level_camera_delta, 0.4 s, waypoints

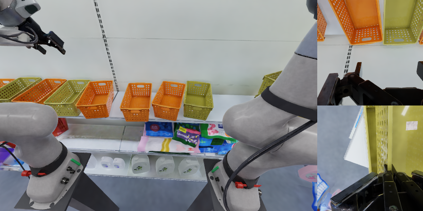R 777 379 563, -10 99 12, -41 -15 90, 4. L -469 227 600, 3 87 49, -100 1 5, 88. Camera 622, 0 68 74, 100 0 0

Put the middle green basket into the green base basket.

R513560498499497499496
